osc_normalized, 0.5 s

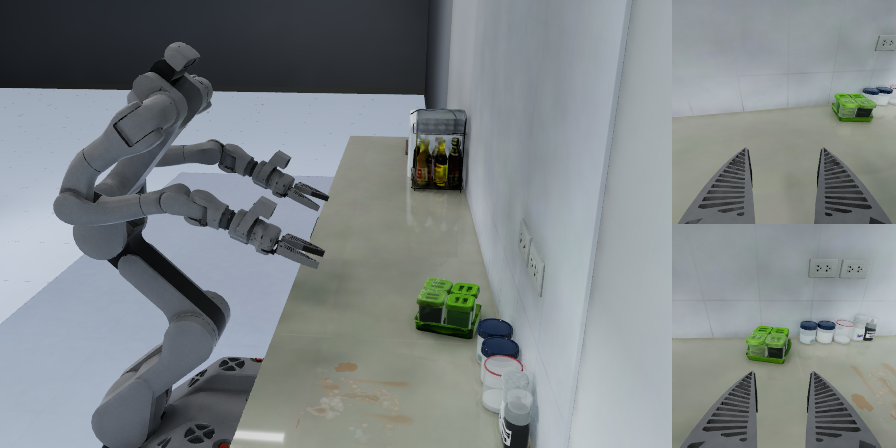R 419 -226 188, 93 -6 -36, -6 -100 1, 70. L 371 225 193, 91 -16 -38, -18 -98 0, 91. Camera 643 -1827 873, -10 93 -34, 99 11 0

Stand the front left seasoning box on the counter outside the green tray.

[0.374, 0.178, -0.150, -0.003, -0.009, -0.082, -0.16, 0.170, -0.148, -0.081, 0.001, 0.003, -0.227, -0.56]
